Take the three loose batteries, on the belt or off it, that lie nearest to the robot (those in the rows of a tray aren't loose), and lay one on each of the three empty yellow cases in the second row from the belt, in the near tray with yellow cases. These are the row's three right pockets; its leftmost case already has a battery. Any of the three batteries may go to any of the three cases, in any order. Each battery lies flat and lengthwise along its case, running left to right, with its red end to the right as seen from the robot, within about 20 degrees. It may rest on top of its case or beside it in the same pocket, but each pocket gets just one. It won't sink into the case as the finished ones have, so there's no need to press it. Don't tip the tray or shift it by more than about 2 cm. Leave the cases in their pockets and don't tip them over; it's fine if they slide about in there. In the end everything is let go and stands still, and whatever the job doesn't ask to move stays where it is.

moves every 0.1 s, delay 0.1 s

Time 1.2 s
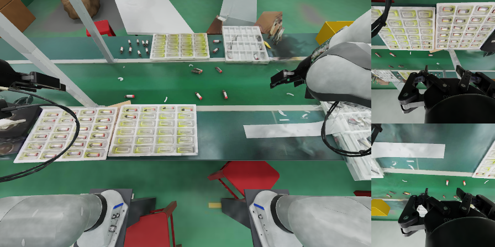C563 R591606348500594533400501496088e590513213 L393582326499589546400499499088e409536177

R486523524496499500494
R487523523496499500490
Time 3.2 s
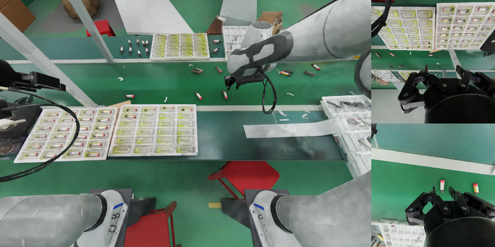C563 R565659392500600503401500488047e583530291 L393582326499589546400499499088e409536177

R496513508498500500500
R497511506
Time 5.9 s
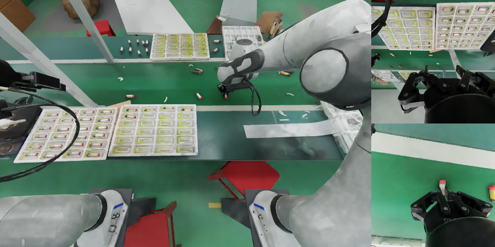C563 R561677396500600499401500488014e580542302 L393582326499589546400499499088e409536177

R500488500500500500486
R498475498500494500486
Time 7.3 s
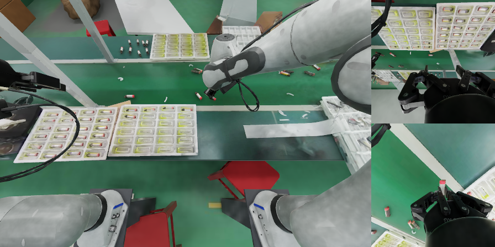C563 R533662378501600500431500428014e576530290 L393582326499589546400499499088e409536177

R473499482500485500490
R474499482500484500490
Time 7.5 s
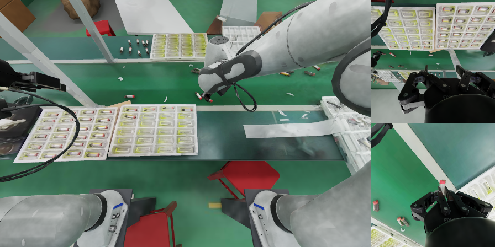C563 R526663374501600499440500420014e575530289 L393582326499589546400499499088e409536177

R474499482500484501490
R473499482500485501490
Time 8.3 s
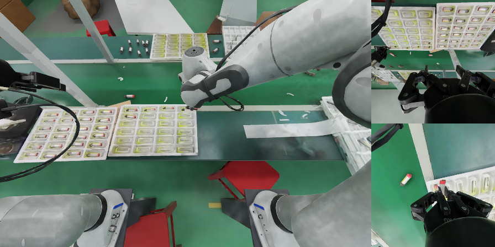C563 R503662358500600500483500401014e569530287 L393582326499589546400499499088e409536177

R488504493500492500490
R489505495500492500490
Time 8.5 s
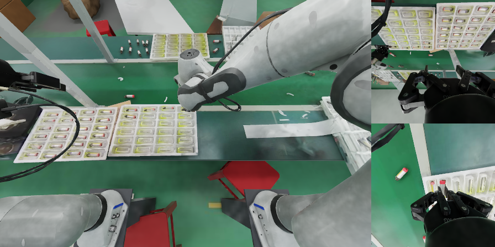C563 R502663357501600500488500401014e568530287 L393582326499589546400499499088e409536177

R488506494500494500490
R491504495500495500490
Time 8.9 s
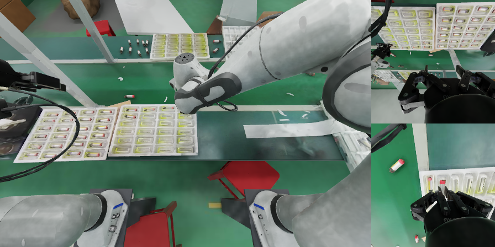C563 R498665355501600500496500400014e567531288 L393582326499589546400499499088e409536177

R497504499500498501490
R498506499500497500490
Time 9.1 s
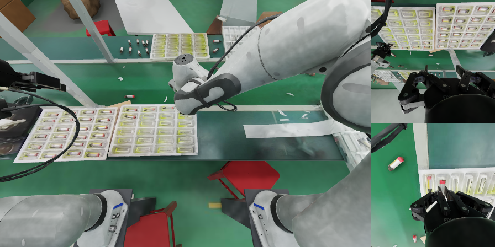C563 R497666355500600500498500400014e567532288 L393582326499589546400499499088e409536177

R498507499500496500490
R497506499500497500490
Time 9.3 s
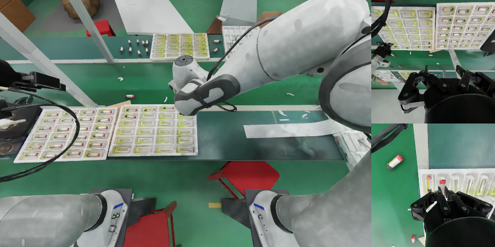C563 R497667354500600500500500400014e566532289 L393582326499589546400499499088e409536177

R498503500
hold
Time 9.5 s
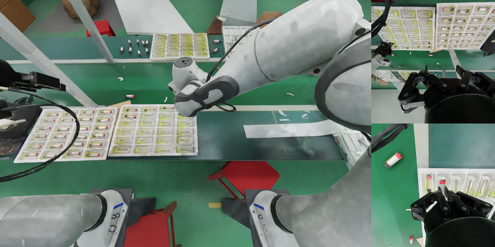C563 R497668354500600500501500400014e566533289 L393582326499589546400499499088e409536177

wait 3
R500502500
R500504500
R500506500
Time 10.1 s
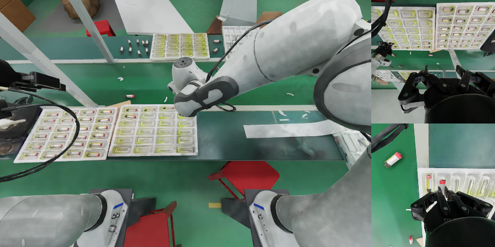C563 R497669354501600500501500400014e566533290 L393582326499589546400499499088e409536177

R500505501
R500504501
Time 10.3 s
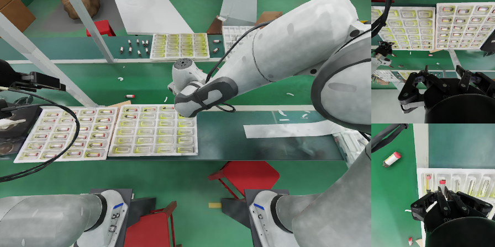C563 R497670354500600500501500400014e566534290 L393582326499589546400499499088e409536177

R499502501
R499501500500500500519
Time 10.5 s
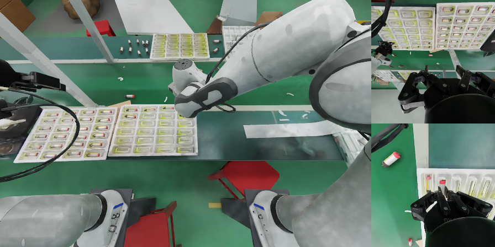C563 R497670354500600500501500400014e566534290 L393582326499589546400499499088e409536177

R500500501500500500519
R500500500500500500519
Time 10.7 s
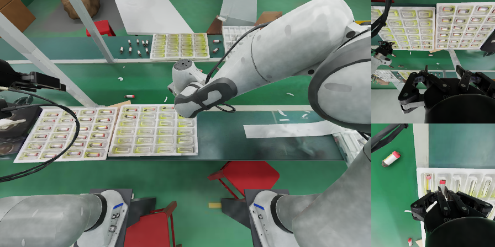C563 R496670354500600500501500400022e566534291 L393582326499589546400499499088e409536177

R500499500500500500510
R500493500
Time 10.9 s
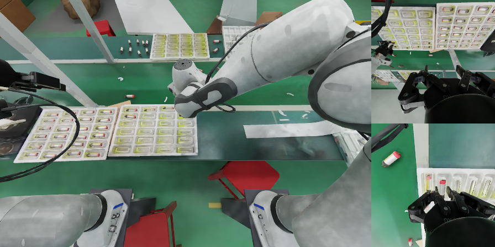C563 R496670354500600500501500400033e566534290 L393582326499589546400499499088e409536177

R500486500
R505479507500506500500
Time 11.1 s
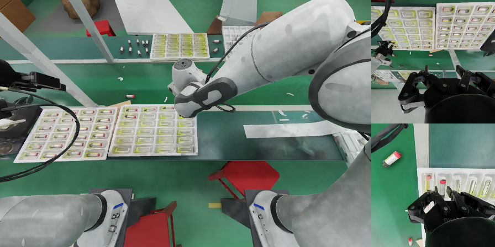C563 R496667355501600500499500400033e566532289 L393582326499589546400499499088e409536177

R509478513499512500500
R515487522499516500500
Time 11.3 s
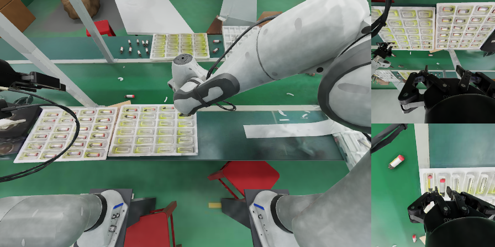C563 R498663358501600500492500400033e567531288 L393582326499589546400499499088e409536177

R515496525500518500500
R515502527500519500506
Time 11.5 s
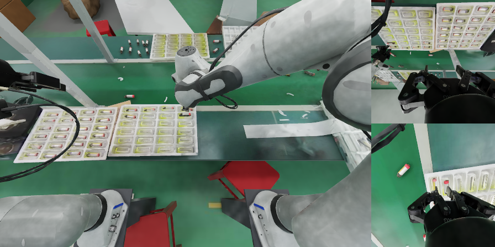C563 R502662363501600500479500402033e568532289 L393582326499589546400499499088e409536177

R514503527500519501506
R514503527500518500508
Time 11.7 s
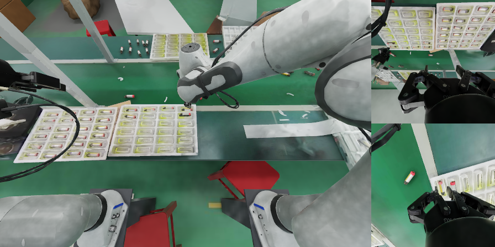C563 R505662369500600500464500407039e568533291 L393582326499589546400499499088e409536177

R515503527500518500500
R515503527500519500505
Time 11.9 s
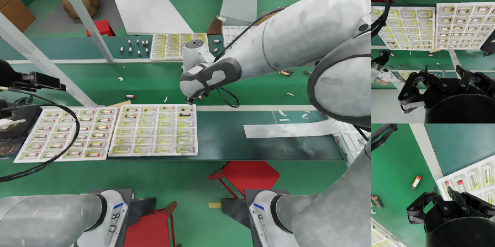C563 R509663376500600500449500414042e568536294 L393582326499589546400499499088e409536177

R515502528500519500500
R514503526499518500500
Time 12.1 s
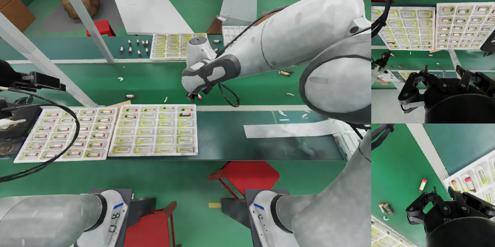C563 R512664381500600500440500420044e568537295 L393582326499589546400499499088e409536177

R511504523499516500500
R508503516500511500500
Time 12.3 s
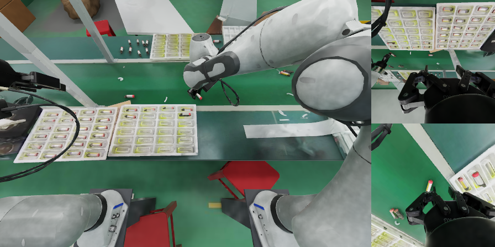C563 R515664386500600499430500428044e568540297 L393582326499589546400499499088e409536177

R506503512500509500500
R505503510500509500500
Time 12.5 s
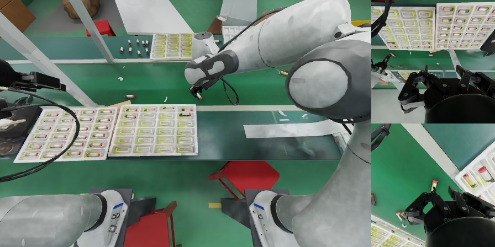C563 R516665388500600500426500433044e568541298 L393582326499589546400499499088e409536177

R506505512500508500500
R505504510500506500500
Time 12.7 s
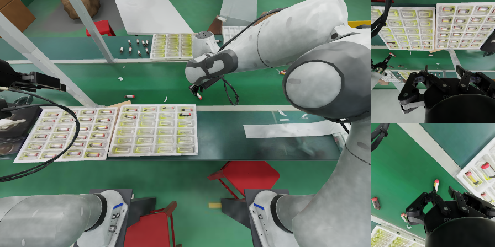C563 R517666391501600500422500438044e568543299 L393582326499589546400499499088e409536177

R502502507500505500500
R502501505500504500500
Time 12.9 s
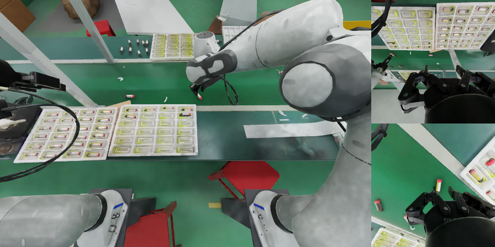C563 R518666392501600500419500441044e568544300 L393582326499589546400499499088e409536177

R501504503500503500500
R502505503500504500500
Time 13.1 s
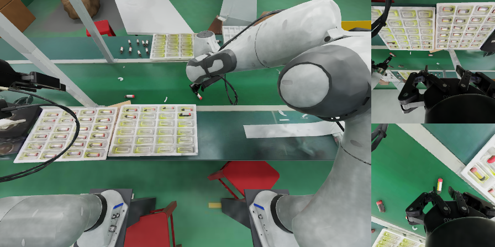C563 R519667393501600500418500443044e567544301 L393582326499589546400499499088e409536177

R501506504500505501500
R501505504500504501500
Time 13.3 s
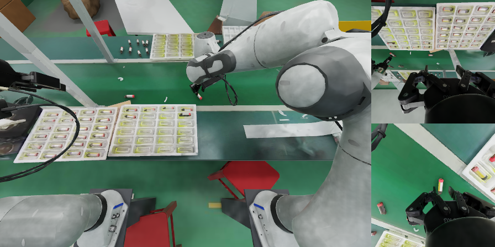C563 R519668393501600500416500446044e567545301 L393582326499589546400499499088e409536177

R500503502
hold
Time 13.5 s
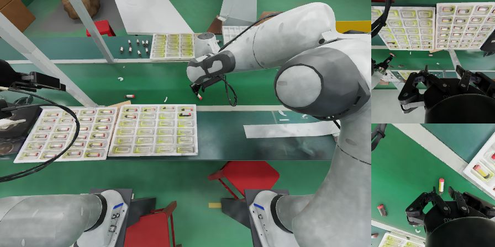C563 R519669394500600499415500447044e567546301 L393582326499589546400499499088e409536177

hold
hold
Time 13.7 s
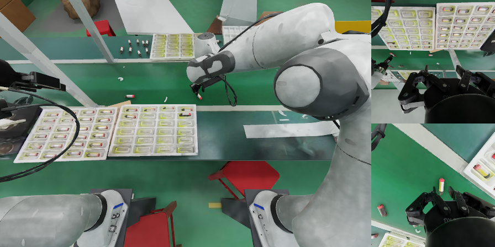C563 R519669394500600500415500447044e567546302 L393582326499589546400499499088e409536177

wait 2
R499505500
R497510500
R497515500500500500495
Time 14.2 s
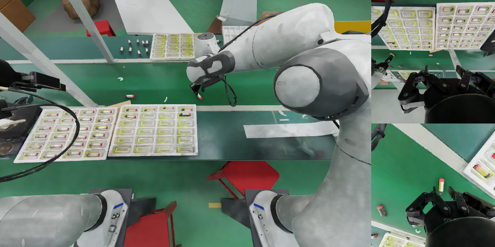C563 R519671394500600499415500447044e567547302 L393582326499589546400499499088e409536177

R498515501500500500495
R500511502
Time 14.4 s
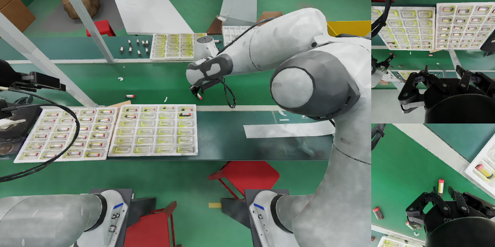C563 R518674394500600499415499447039e566549303 L393582326499589546400499499088e409536177

R500509502
R500506501
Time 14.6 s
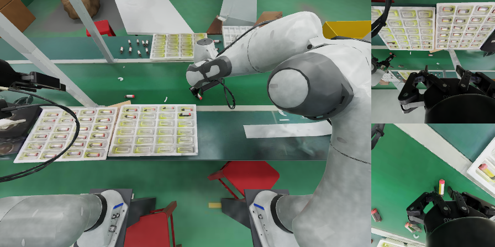C563 R518676394500600499415499447039e566549303 L393582326499589546400499499088e409536177

R500504501
R500502501501500499461
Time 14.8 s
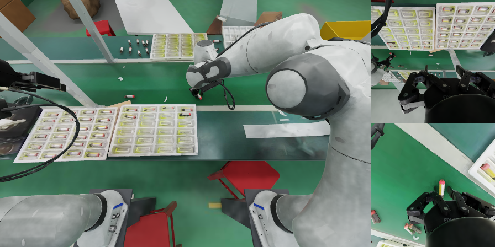C563 R518677394500600499415499447039e566550304 L393582326499589546400499499088e409536177

R500501501501500499461
R499501500500500500463
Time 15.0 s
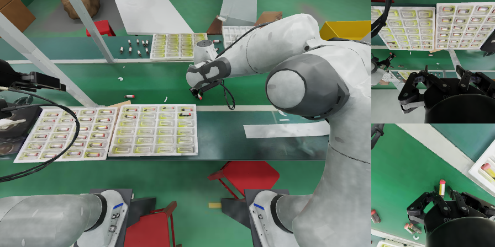C563 R518677394500600500415500447027e566550304 L393582326499589546400499499088e409536177

R500501500500500500473
R501495501500500500483
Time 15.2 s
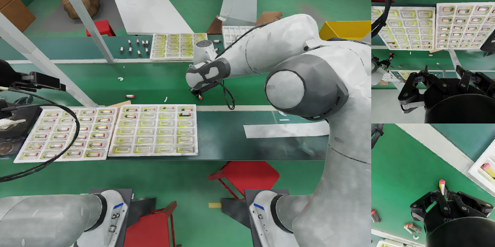C563 R518677394500600500415500447014e565550304 L393582326499589546400499499088e409536177

R500488500500500500486
R498475498500495500486
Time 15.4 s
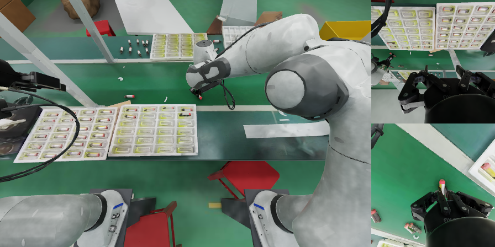C563 R518675394500600500415500447014e566549303 L393582326499589546400499499088e409536177

R496467494499490500486
R488471488499487500490
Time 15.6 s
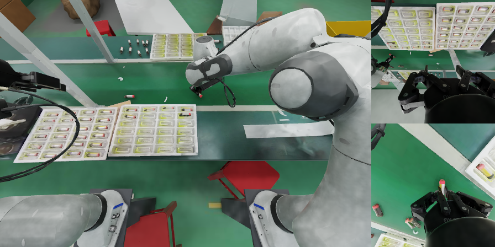C563 R517668394500600500419500441014e566546301 L393582326499589546400499499088e409536177

R483479484499487500490
R476490479500487500490
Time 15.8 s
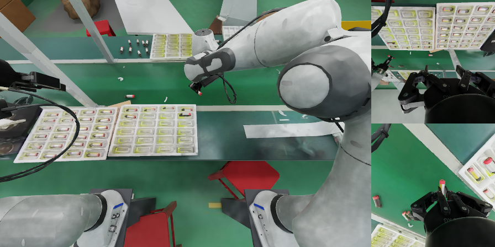C563 R513664391500600499426499433014e566543299 L393582326499589546400499499088e409536177

R476493478500486500490
R476497478500486500490
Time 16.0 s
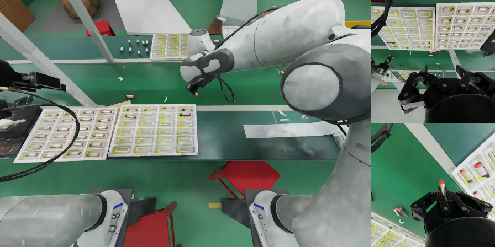C563 R507662385500600499435499424014e565541297 L393582326499589546400499499088e409536177

R476499479500487500490
R476500479501487500490
